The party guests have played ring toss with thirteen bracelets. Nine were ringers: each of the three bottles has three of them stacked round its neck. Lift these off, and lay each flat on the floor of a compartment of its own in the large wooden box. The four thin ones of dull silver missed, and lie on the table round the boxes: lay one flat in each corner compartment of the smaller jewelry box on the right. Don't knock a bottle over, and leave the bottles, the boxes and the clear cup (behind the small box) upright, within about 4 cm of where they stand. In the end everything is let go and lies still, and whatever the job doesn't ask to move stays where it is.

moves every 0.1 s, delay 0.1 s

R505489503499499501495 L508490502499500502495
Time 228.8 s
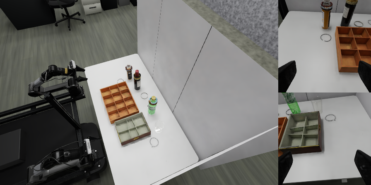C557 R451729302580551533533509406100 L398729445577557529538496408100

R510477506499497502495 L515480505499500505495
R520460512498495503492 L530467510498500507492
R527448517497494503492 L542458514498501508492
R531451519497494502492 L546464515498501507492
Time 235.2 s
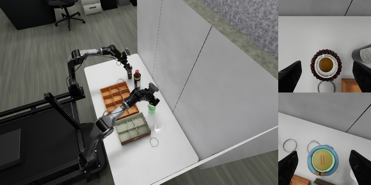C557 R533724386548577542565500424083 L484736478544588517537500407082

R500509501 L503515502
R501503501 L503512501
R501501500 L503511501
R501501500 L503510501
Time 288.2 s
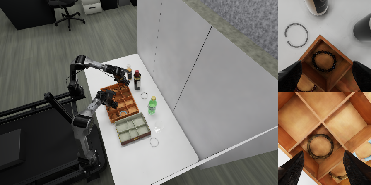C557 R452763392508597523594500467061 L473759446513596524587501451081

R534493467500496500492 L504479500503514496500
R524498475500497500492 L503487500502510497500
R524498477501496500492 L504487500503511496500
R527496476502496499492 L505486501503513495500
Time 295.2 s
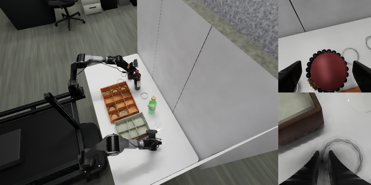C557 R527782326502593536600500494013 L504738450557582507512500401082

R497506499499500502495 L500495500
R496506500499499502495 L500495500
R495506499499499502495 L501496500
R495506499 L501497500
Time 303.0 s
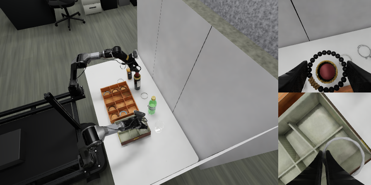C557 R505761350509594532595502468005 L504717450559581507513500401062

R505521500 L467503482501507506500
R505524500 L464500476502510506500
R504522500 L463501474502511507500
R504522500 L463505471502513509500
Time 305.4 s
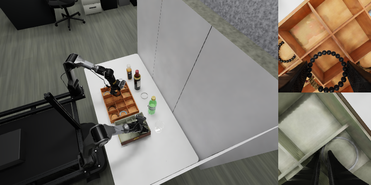C557 R508778349511594532595500469011 L461759419514599495471499404062

R498467501 L498505499
R497458500 L499504499
R496458499 L499504499
R491464489501504500539 L499504499
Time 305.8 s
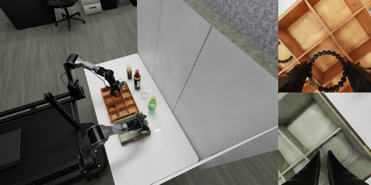C557 R508768350510594532595500468011 L461760418513599495471499404062

R487468479503507499539 L498504499
R486473474503508499525 L498504500
R485479468504510499506 L499504500
R483483464504512499500 L499504499
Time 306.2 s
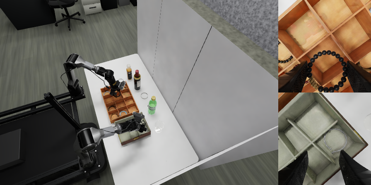C557 R504757344515593534593498463050 L461760418513599495471499404062

R483485463505513499500 L498504499
R485485464506513498500 L499504499
R486484464506513497500 L499504500
R486484465506513497500 L498504500
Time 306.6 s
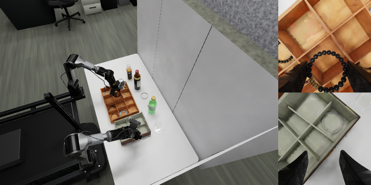C557 R497751331522591535587498451050 L461760418513599495471499404062

R485484465506512497500 L498504499
R485484465506512497500 L499504499
R483485465506511498500 L499504499
R482485466506511498500 L499504500
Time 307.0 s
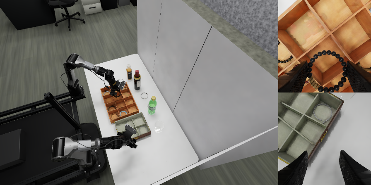C557 R493745319532588536579497438050 L461760418513599495471499404062

R481485466506511498500 L498504500
R481486467507511498500 L499504499
R482487470506509499500 L499503499
R485488475506507499500 L498504500
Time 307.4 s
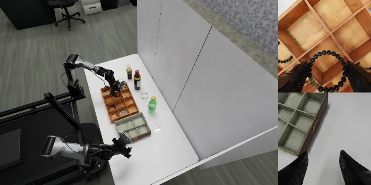C557 R487740307541584536569497428050 L461760418513599495471499404062

R487490480505506499500 L499504500
R489492485505505499500 L499504499
R491494489504504500500 L499503499
R494496495503502500500 L499504500
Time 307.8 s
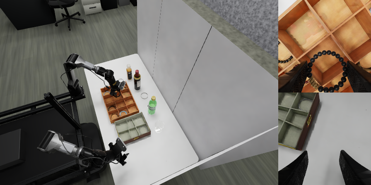C557 R484736299546582535562498422050 L461760418513599495471499404062

R495497496503501500500 L499504500
R496497496503501500500 L499504500
R495496496504501500500 L499503499
R495496496504501500500 L499504500
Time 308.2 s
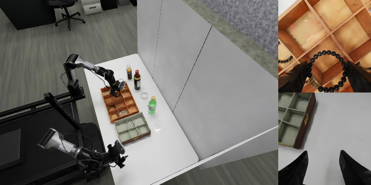C557 R483735296548581534560498420050 L461760418513599495471499404062

R495496496504501500500 L499503500
R496496497503501500500 L498503499
R497496499 L498503499
R499497501 L498503500
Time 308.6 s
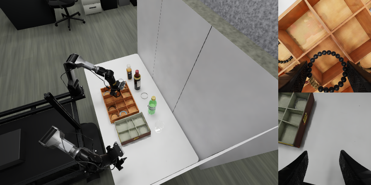C557 R481735293549580534558499418050 L461760418513599495471499404062

R500497502 L499503500
R500497503 L499502500
R500497503 L499502500
R500497503 L499502500
R500497503 L499502500
R501497503 L499502500
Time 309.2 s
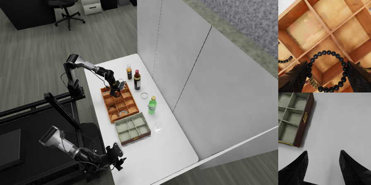C557 R481735293549580534558500418050 L461760418513599495471499404062

R501497502 L499502499
R501498501 L499502499
L499502499
hold
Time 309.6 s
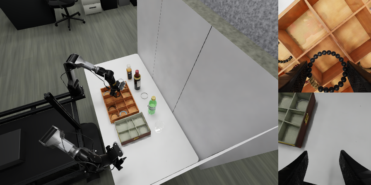C557 R481734294549580535558501419050 L461761418513599495471499404062

hold
hold
hold
hold
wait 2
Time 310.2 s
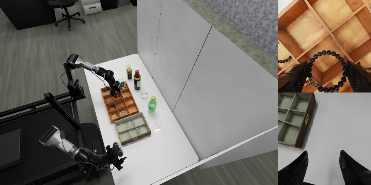C557 R481734294549579536558501419050 L461761418513599495471499404062

L500509502
L499518503
L499522503
L500522503
L501519503
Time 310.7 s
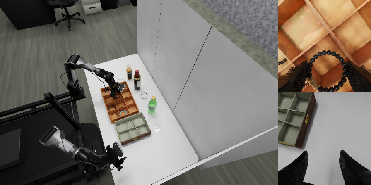C557 R481734294549579536558501419050 L460766418512599495471499404062

L502517503
L501516503
L501515503
L501510503500500500514
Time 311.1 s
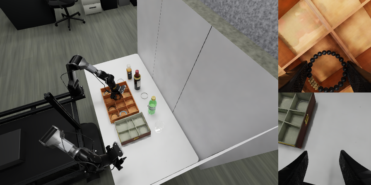C557 R481734294549579536558501419050 L460772418513599495471499404062

L500506504500500501505
L498504502
L497505502
L497504502
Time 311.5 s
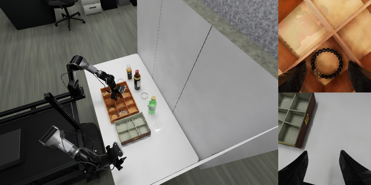C557 R481734294549579536558501419050 L461773418514599496469501405067

L497504502
L497504502
L499491502
L500479502
L505458504499497499516
L510441507499496496516
L522438519499491489507
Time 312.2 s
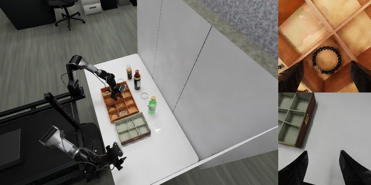C557 R481734294549579536558501419050 L461767419512599496470500405078

L532443530498487484500
L536450538498485482500
L538452541498485481500
L540451541499485479500
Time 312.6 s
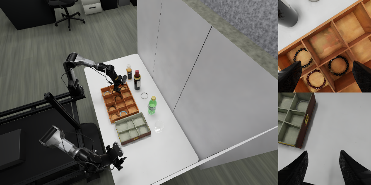C557 R481734294549579536558501419050 L471752428527596497483502401082

L542449540499484478500
L544450540499484477500
L545451541499484477500
L542469533499489483500
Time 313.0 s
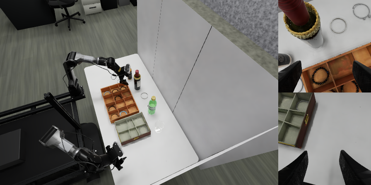C557 R481734294549579536558501419050 L485738440548588502502501400082

L536487522500493489500
L529499514500496494500
L524500510500498495500
L519497508501498496500
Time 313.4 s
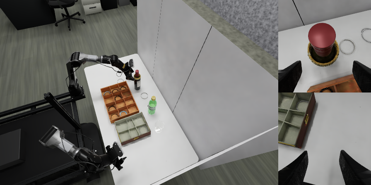C557 R481734294549579536558501419050 L496736447556583506511500401082

L516495507501499496500
L513495506501499496500
L511496505501500497500
L511496505501500497500
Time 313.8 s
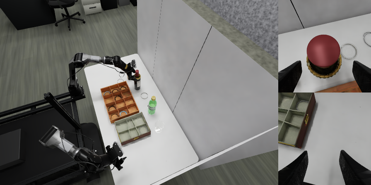C557 R481734294549579536558501419050 L500738448557582506511499401082

L511496505501500497500
L511496505501500497500
L509495505501500497500
L506493505501500497500
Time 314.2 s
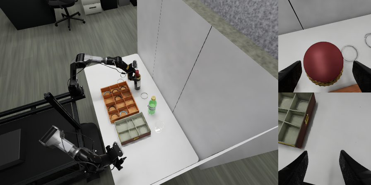C557 R481734294549579536558501419050 L502740448557582506511499401082

L505491504501500497500
L504490504501500497500
L504490504501500497500
L503490504501500497500
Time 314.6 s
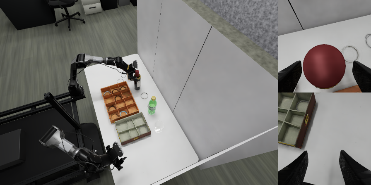C557 R481734294549579536558501419050 L503741449557582506512499401082

L503490504501500497500
L503490504501500497500
L503490504501500497500
L503490504501500497500
L503491503
L502493502
L501495501
L501495500
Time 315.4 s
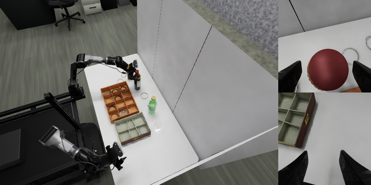C557 R481734294549579536558501419050 L503740449558581507512499401082

L501495500
L500496500
L500497500
L500497500
L500497500
L500497500
L500497500
L500497500
L500497500
L500497500
L500498500
